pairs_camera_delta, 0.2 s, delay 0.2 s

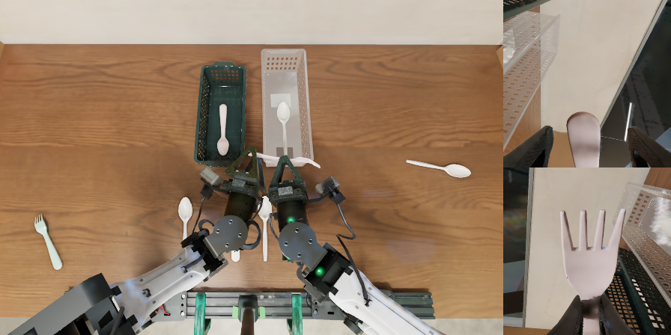R 69 -11 562, -8 -93 36, 28 33 90, 13. L 5 -23 581, 25 -93 28, -22 -34 -92, 55. Camera 750, 0 -27 -96

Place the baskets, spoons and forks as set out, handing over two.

R: position x=+0 y=-2 z=-3 rotation rx=+0.4 ry=-0.9 rz=+0.5 grip=-13 | L: position x=-16 y=+26 z=-8 rotation rx=-0.8 ry=+0.3 rz=+0.1 grip=+1
